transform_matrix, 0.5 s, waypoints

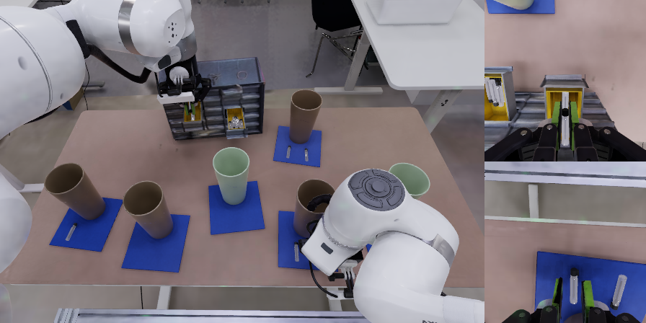R 227 -172 37, 7 0 -100, -2 100 0, 23. L 570 155 190, -1 1 -100, -12 99 1, 8. Camera -2 1 717, 60 2 -80, 0 -100 -2
right matrix: -0.997 -0.025 0.073 0.227 -0.025 1.000 0.003 -0.172 -0.073 0.001 -0.997 0.037; gripper: 0.023
left matrix: -0.993 -0.115 -0.006 0.570 -0.115 0.993 0.006 0.155 0.005 0.006 -1.000 0.190; gripper: 0.008

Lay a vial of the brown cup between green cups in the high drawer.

right matrix: -0.997 -0.030 0.071 0.230 -0.030 1.000 0.004 -0.170 -0.071 0.002 -0.997 0.014; gripper: 0.000
left matrix: -0.994 -0.109 -0.004 0.570 -0.109 0.994 0.000 0.153 0.004 0.000 -1.000 0.160; gripper: 0.021
